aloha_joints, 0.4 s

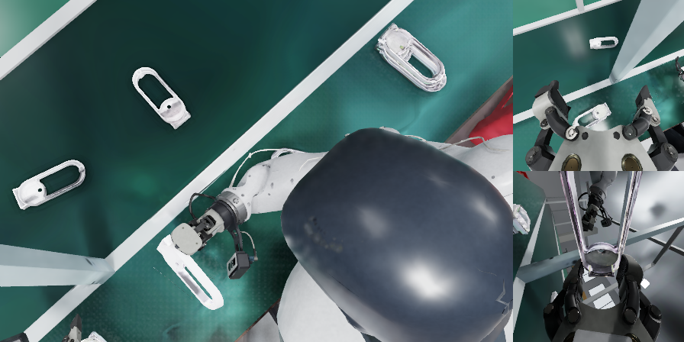R joints -50 -92 8 -36 -108 57 -62, 302 190 203, 1 88 48, 0 -48 88, 62. L joints 102 -69 -137 -113 33 -48 -66, 355 452 260, 76 -30 -57, -35 -94 2, 121. Camera 153 111 1370, 13 -13 -98, -68 -73 0
[1.776, -1.209, -2.388, -1.965, 0.572, -0.829, -1.158, 1.00, -0.878, -1.605, 0.146, -0.620, -1.884, 0.988, -1.086, 0.51]

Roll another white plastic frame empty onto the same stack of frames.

[1.776, -1.209, -2.388, -1.965, 0.572, -0.829, -1.158, 1.00, -0.884, -1.614, 0.160, -0.614, -1.871, 0.998, -1.101, 0.37]
